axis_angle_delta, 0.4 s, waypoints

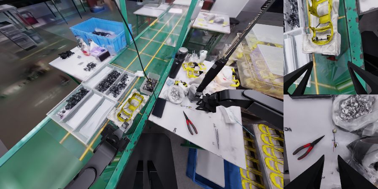R 425 -348 89, 11 25 -96, 91 -41 -1, 35. L 263 164 98, 48 2 -88, -53 -79 -31, 93. Base. Camera 220 25 599, 51 1 -86, 1 -100 -1

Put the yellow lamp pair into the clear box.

right position: 0.6 -1.0 -1.5; rotation: -0.09 -0.01 1.00 2.7; gripper: 3.6
left position: 0.0 0.0 0.0; rotation: 0.46 -0.52 0.72 0.1; gripper: 9.4
base: 0.0 0.0 0.0
